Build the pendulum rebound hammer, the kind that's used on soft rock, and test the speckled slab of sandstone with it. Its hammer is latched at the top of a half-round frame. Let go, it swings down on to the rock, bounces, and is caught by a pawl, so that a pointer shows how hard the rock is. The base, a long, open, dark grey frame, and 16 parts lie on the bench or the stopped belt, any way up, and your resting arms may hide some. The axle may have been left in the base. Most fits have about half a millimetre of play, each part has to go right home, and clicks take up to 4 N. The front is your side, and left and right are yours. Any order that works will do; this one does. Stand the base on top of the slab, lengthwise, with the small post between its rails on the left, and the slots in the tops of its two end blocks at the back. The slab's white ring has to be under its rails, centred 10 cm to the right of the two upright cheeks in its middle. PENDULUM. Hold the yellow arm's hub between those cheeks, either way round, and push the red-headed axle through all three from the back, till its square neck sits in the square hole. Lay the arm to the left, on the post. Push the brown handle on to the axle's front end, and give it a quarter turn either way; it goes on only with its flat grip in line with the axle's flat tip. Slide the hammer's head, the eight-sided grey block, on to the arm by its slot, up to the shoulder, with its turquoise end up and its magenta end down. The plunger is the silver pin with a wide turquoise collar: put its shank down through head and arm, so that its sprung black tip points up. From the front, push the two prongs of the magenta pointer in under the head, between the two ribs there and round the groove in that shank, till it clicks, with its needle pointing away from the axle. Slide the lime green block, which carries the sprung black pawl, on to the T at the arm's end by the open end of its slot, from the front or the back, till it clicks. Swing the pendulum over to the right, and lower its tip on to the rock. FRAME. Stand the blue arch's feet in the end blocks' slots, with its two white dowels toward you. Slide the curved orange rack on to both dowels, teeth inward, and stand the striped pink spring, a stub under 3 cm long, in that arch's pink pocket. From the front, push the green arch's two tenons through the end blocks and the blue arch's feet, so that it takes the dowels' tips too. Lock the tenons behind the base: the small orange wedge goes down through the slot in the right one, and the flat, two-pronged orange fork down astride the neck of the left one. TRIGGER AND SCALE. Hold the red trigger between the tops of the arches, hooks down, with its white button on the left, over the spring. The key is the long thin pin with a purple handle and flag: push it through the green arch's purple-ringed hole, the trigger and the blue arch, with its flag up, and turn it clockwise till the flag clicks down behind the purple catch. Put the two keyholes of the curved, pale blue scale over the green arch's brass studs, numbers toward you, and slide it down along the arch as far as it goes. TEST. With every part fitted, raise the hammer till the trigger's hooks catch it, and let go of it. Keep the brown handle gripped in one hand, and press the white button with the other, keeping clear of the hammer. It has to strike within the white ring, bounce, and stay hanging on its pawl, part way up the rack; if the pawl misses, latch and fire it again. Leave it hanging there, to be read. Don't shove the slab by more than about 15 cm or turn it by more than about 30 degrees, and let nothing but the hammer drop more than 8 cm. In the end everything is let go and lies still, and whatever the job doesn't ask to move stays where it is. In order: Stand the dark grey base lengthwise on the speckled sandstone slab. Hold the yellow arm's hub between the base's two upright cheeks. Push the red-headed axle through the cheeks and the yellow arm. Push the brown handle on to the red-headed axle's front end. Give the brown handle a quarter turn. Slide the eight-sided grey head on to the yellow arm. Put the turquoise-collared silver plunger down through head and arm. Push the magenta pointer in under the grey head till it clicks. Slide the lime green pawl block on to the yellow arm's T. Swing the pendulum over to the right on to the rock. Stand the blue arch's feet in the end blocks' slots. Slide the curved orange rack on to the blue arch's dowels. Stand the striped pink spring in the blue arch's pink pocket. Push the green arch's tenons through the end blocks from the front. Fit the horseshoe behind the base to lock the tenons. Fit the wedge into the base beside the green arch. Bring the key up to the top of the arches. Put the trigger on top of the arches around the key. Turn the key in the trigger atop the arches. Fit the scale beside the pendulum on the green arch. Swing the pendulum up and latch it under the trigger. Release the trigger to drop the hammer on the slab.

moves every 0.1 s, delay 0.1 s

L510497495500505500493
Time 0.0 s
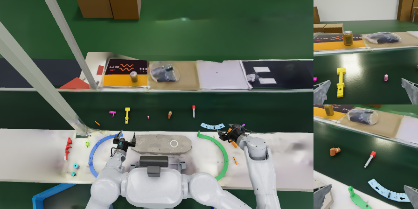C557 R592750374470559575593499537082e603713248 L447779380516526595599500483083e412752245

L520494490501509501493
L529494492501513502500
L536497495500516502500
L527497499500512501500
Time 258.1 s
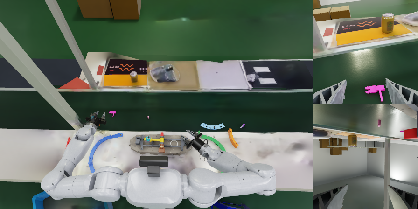C557 R538786381432514572428499431045e611716294 L394788421513542590598508482045e377730291

L502515501499498498500
R500499502 L502514501498498498500
L501508501
L500508501
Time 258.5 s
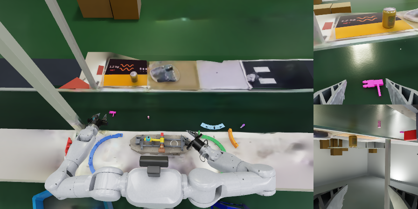C557 R538786381432514572427499431045e611716294 L394793421512544589599505484045e379734292

L501511501499499499500
L502515500498498499500
L502514501
L502515500498499499500
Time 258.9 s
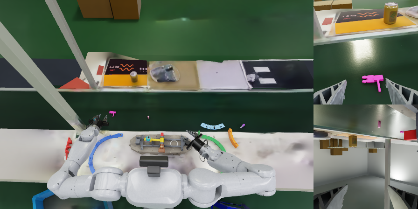C557 R538786381432514572427499431045e611716294 L395798421510545589599505486045e380737293

L501509500
L503508501
L504511502499499499500
L505514502
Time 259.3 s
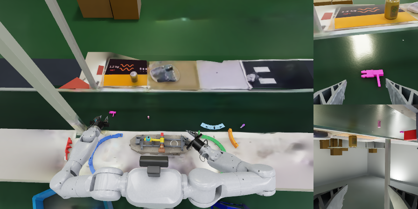C557 R538786381432514572427499431045e611716294 L396803421510547588599503487045e382740294

L504514502499498499500
L504513502
L506513502498499499500
L506512503
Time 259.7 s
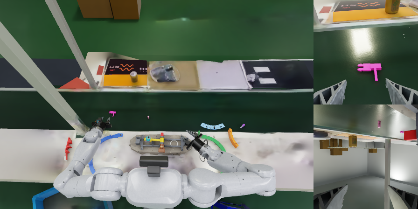C557 R538786381432514572427499431045e611716294 L397809422509549587599502488045e384744295

L506510503
L505509502499499499500
L504508502
L504507503e507510501
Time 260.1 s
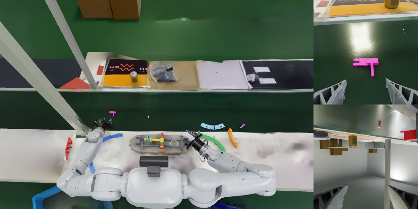C557 R538786381432514572427499431045e611716294 L399813422509550586599501489045e386747296

L504507502e507510501
L503504502
L502504502499499499500
L502503504
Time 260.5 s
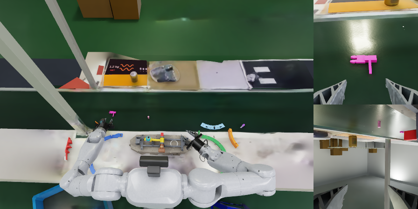C557 R538786381432514572427499431045e611716294 L400815423509550586599501490045e388749297

L503503505
L503503505
L503502504
L503502504
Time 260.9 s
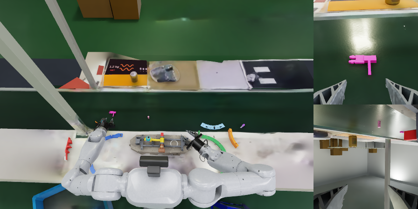C557 R538786381432514572427499431045e611716294 L401816424508551586600500490045e389750298

L503503504
L503503504
L503503504
L503503504
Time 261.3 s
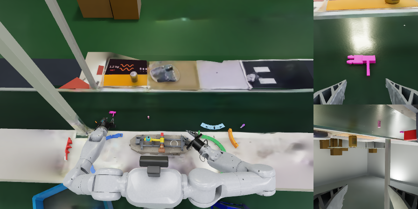C557 R538786381432514572427499431045e611716294 L402817426508551586600501490045e391751299

L503503504
L503502505500500499500
L503502505
L502501503
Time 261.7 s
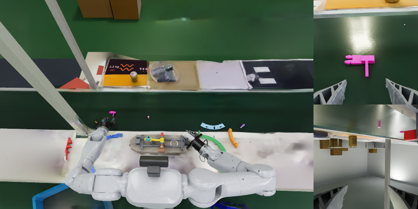C557 R538786381432514572427499431045e611716294 L402819427508551586600500490045e392752301

hold
hold
hold
L502504505501501499475
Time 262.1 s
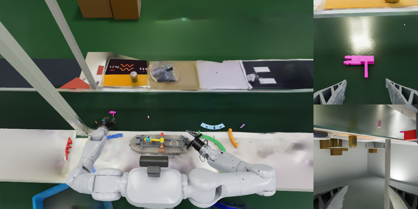C557 R538786381432514572427499431045e611716294 L403819427509551586600500490045e393753302

L502508510501501499475
L502510514501500500486
L502508516
L502507514
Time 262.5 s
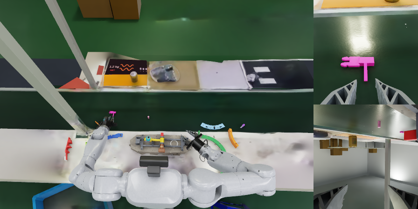C557 R538786381432514572427499431045e611716294 L403823432510550586599499489021e396755306

L501504509
L501503507
L501503507
L501503508
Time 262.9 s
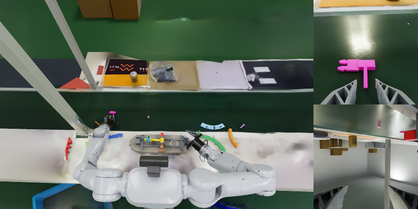C557 R538786381432514572427499431045e611716294 L404824435510550586599499489021e399756310

L501503507
L501503506
L501503507
L501502506
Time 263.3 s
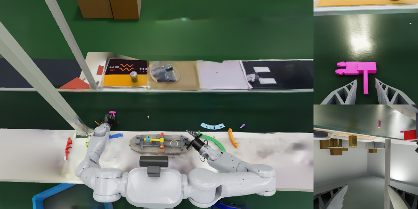C557 R538786381432514572427499431045e611716294 L404826438510550586599499489021e401757313

L501501504500500499479
L501500501500500499479
L500499501500500500491
hold
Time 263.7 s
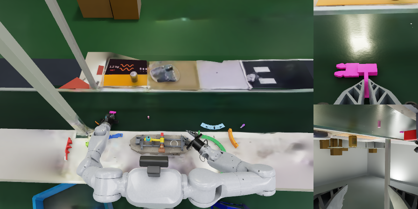C557 R538786381432514572427499431045e611716294 L404826439510550586599499489004e402757314

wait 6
R496500495499499499500 L500498500
R492500491498498497500 L500496500
R491499489498498497500 L500495499
R492499490498498497500 L499496499
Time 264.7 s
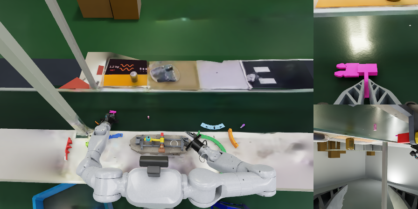C557 R535786378430518570429500429045e612716293 L405825439510550586599499489004e401756314

R490500492498499497500 L499495497
R488500494498499498500 L500495495500501500496
R486500495498498498500 L501495494499502500496
R486500495498498498500 L501495494499502500496
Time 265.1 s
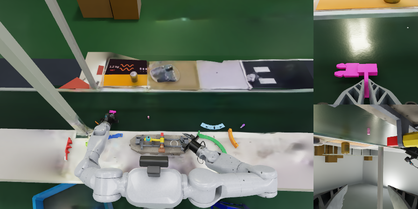C557 R531787375430524567431501428045e612715292 L405823437511550586599499488004e399755312

R485499495498498499500 L501494495499502501496
R490499497 L500497496
R490499497499499499500 L500496495499502500496
R488500496499499498500 L501496492499503500496
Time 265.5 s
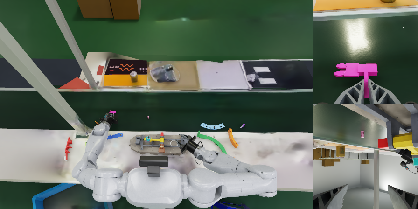C557 R527788374429527565432500427045e612715293 L406821436513552585599500485004e397754310

R485499495499498498500 L502494491499503501496
R484500495498498498500 L503495490499503501496
R484499496498498498500 L502495490499503501496
R490498497 L500497494
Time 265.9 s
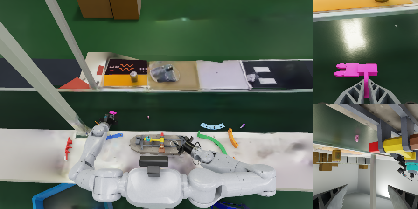C557 R521789371429531563434501425045e611716294 L407819432516553583598501480004e394752307

R490498498500499499500 L501496493499503501496
R488500497499499498500 L503495489498504501496
R484499495498498499500 L503495486498505501496
R484499495499498499500 L504495487498505501496
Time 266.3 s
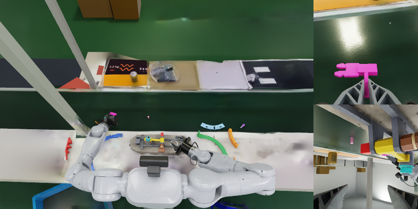C557 R517789370428534561435501424045e611717295 L408817428519555581597502475004e391750305

R484499495499498498500 L503495487498504501496
R490499497 L502496492
R490498497499498499500 L502497491499503501496
R488500497 L504497488498504501496
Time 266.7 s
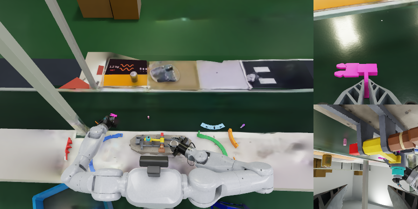C557 R513790368428537559437501422045e611718297 L409815425522557579596503471004e387747302

R484498496498498499500 L504496486498505501496
R484500494498498498500 L504495486499505501496
R484498495499498498500 L503495486499505501496
R489498497 L502497491499503500496
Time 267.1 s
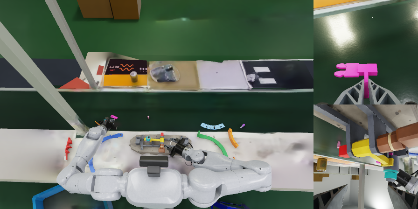C557 R507790366428541556439501421045e610720299 L411813419527559576593504464004e385743299

R489498497499498500500 L502497492499503500496
R488500497498498499500 L505496489499504501496
R484499496498498498500 L505495486498505501496
R484498496499498498500 L505496486498505501496
